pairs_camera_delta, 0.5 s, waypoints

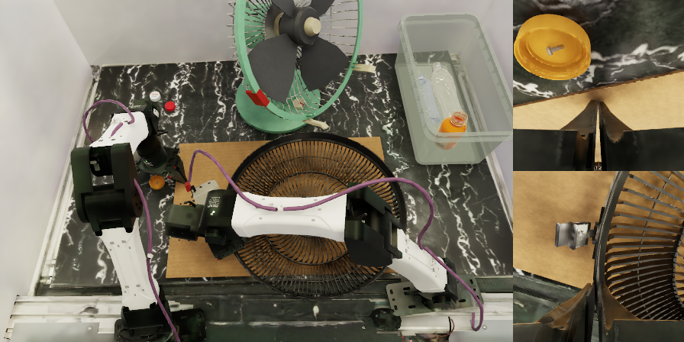R -58 169 914, -3 17 98, 89 -45 11, 4. L -202 22 1071, 15 50 85, 32 -84 44, 0. Camera 942, -5 -50 -86

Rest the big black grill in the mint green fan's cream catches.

R: position x=-5 y=-4 z=-45 rotation rx=-2.6 ry=-7.3 rz=+3.4 grip=-4 | L: position x=-4 y=+22 z=+6 rotation rx=-4.5 ry=-1.0 rz=-0.3
